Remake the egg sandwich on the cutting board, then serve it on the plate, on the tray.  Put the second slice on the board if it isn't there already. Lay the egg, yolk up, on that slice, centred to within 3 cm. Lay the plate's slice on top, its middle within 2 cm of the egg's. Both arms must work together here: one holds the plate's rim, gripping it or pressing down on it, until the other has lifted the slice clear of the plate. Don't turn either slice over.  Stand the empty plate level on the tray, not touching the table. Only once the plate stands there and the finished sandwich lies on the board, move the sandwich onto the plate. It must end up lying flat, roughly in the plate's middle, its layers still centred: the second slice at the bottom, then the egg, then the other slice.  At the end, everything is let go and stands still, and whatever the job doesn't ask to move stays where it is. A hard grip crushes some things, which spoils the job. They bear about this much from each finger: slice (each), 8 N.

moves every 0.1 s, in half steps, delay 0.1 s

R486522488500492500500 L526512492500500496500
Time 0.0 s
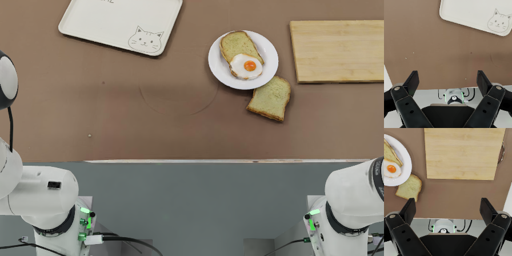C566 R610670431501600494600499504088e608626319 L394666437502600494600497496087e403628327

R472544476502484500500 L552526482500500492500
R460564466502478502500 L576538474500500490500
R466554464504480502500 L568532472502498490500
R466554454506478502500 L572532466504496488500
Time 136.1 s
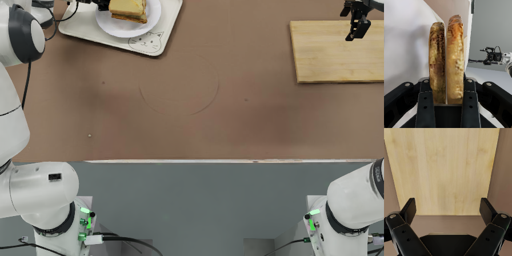C566 R616732432495600500501500400087e611626320 L451746475595532501532405500036e396662372

L502514498498500514500
L500508498498500508500
L500504498
L498504498
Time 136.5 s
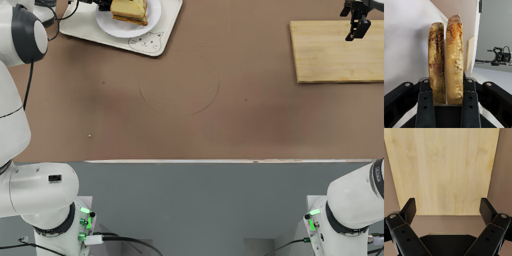C566 R616732432495600500501500400087e611626320 L451747474593537501537407499036e397661371

L494508498496500508535
L490510498496500516535
L486510498496500520534
L486506500498500522522
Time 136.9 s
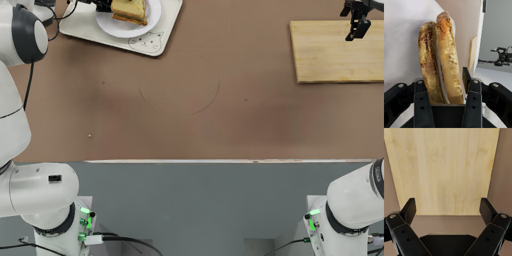C566 R616732432495600500501500400087e611626320 L449749474590543501543410500065e398660370

L486506498498500522510
L484508498498500522500
L484510498498498524500
L484512498498498526500
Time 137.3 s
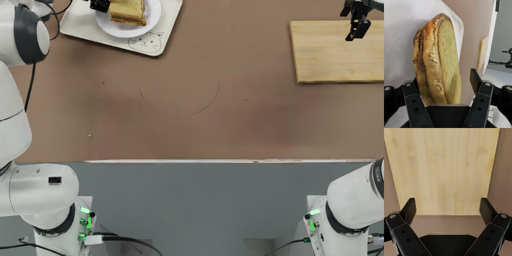C566 R616732432495600500501500400087e611626320 L447750475585552501552415499070e400658369

L484512496496498526500
L482510496496500524500
L480508496498500520500
L476508498498500518500
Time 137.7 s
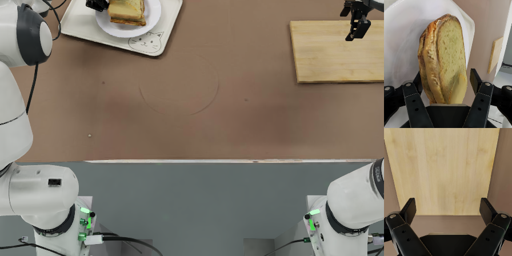C566 R616732432495600500501500400087e611626320 L444750474578562501562422500070e402655367

L474506498498498514500
L472504498496498512500
L472500496496498512500
L470494496496500512500
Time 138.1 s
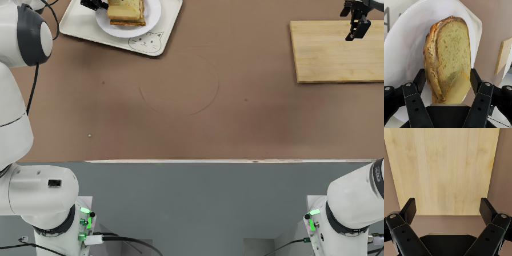C566 R616732432495600500501500400087e611626320 L439750474574567501567426500070e403654366

L466482496498500512500
L462472498498500514500
L456448496496500516500
L452428496496500518500
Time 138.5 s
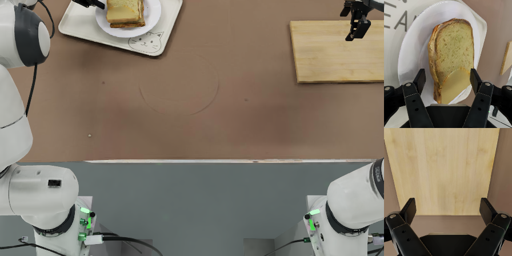C566 R616732432495600500501500400087e611626320 L432747475569572502572431500070e402651363

L452408494496500518518
L452394496496502518518
L452392498496502518517
L452392500496502518505
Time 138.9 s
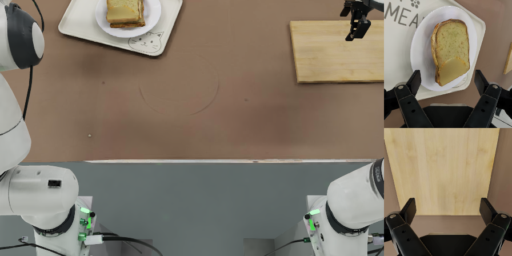C566 R616732432495600500501500400087e611626320 L424731474562579502579438500088e402646358

L468430504494502512500
L486468504494502508500
L498500506494502504500
L504516506494502502500
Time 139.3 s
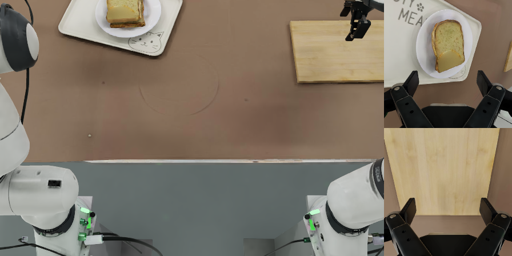C566 R616732432495600500501500400087e611626320 L419720473558582503582442500088e401644355

L504516506494502502500
L504516506
L502512508
L502508510
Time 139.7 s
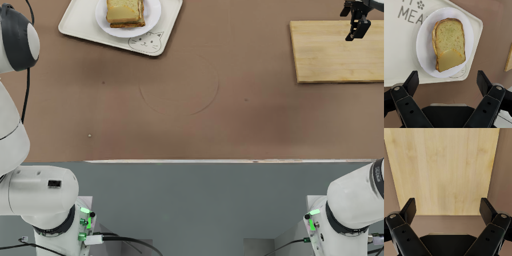C566 R616732432495600500501500400087e611626320 L420722473557582501582443501088e402644356

L500502508
L498498506
L498496502
L498496498
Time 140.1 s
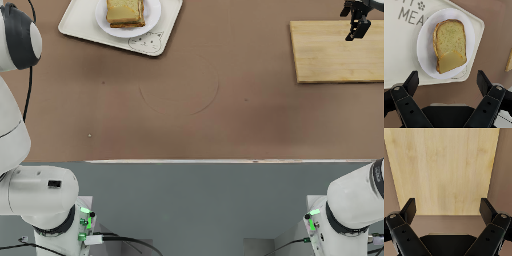C566 R616732432495600500501500400087e611626320 L420723474557582500582443501088e402646358

hold
hold
hold
hold
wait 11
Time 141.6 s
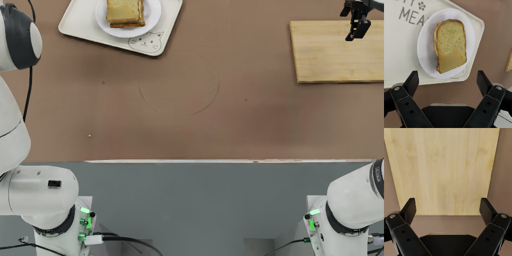C566 R616732432495600500501500400087e611626320 L420722474557582500582443501088e402646358

hold
hold
hold
hold
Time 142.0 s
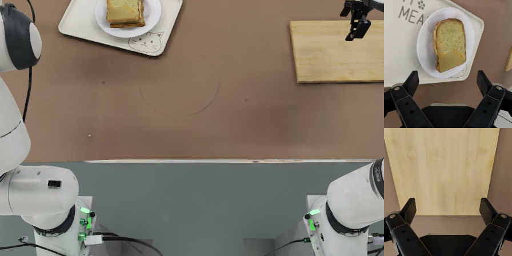C566 R616732432495600500501500400087e611626320 L420722474557582500582443501088e402645357

hold
hold
hold
hold
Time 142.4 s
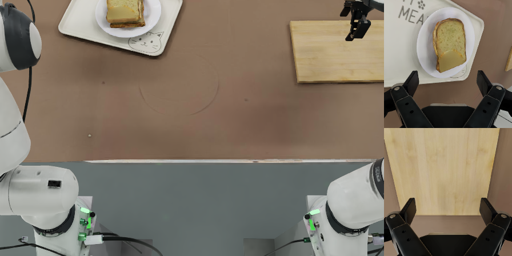C566 R616732432495600500501500400087e611626320 L420722474557582500582443501088e402645357

hold
hold
hold
hold
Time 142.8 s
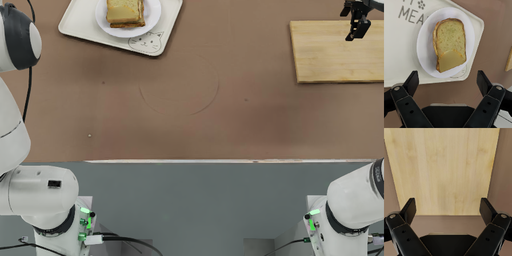C566 R616732432495600500501500400087e611626320 L420722474557582500582443501088e402645357

hold
hold
hold
hold
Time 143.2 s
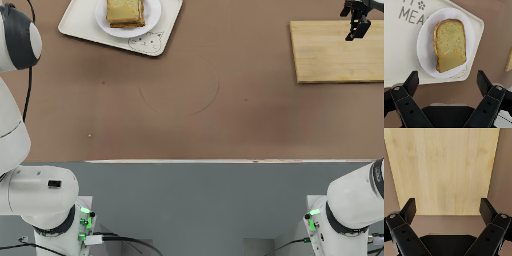C566 R616732432495600500501500400087e611626320 L420722474557582500582443501088e402645357

done
